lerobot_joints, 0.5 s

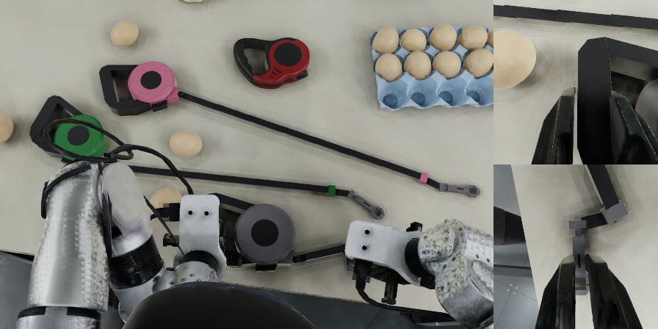R joints -39 -74 41 -27 17 46 64, 201 -171 17, -4 32 -95, 99 -12 -9, 9. L joints -99 28 -144 -41 -103 -73 92, 234 71 23, 69 8 -72, 12 -99 0, 22. Camera 92 -5 685, 34 5 -94, 15 -99 0
{"right_j1.pos": -38.9, "right_j2.pos": -74.3, "right_j3.pos": 41.0, "right_j4.pos": -27.4, "right_j5.pos": 17.2, "right_j6.pos": 46.4, "right_j7.pos": 64.0, "right_grip.pos": 11, "left_j1.pos": -99.1, "left_j2.pos": 27.6, "left_j3.pos": -143.6, "left_j4.pos": -40.7, "left_j5.pos": -102.7, "left_j6.pos": -73.5, "left_j7.pos": 91.9, "left_grip.pos": 26}

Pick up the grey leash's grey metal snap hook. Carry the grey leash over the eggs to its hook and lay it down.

{"right_j1.pos": -39.5, "right_j2.pos": -73.9, "right_j3.pos": 41.5, "right_j4.pos": -26.6, "right_j5.pos": 16.9, "right_j6.pos": 46.3, "right_j7.pos": 64.3, "right_grip.pos": 31, "left_j1.pos": -99.3, "left_j2.pos": 28.3, "left_j3.pos": -143.4, "left_j4.pos": -40.5, "left_j5.pos": -102.8, "left_j6.pos": -72.0, "left_j7.pos": 91.5, "left_grip.pos": 45}
